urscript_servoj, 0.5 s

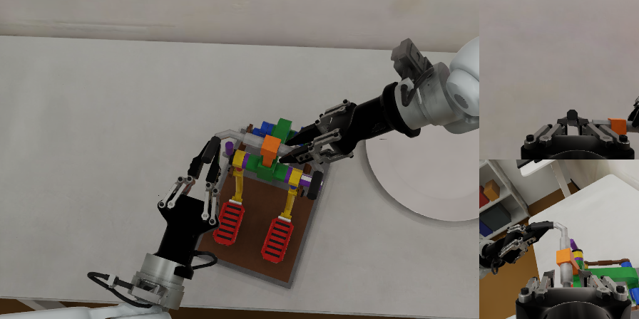R joints 55 47 -108 86 94 -20 -52, 490 -45 314, -8 74 -66, 90 -22 -37, 40. L joints 26 -40 58 -118 -26 -21 -65, 478 69 324, 95 -25 21, -26 -97 1, 17. Camera 113 -1 1092, 42 3 -91, 8 -100 0
servoj([0.9615, 0.8237, -1.8786, 1.5092, 1.6404, -0.3530, -0.9028]) # right
rq_move(142) # right
servoj([0.4470, -0.6920, 1.0165, -2.0517, -0.4569, -0.3664, -1.1393]) # left
rq_move(207) # left

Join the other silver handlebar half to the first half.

servoj([0.9640, 0.8237, -1.8792, 1.5091, 1.6413, -0.3542, -0.9036]) # right
rq_move(136) # right
servoj([0.4474, -0.6904, 1.0143, -2.0525, -0.4620, -0.3575, -1.1490]) # left
rq_move(149) # left
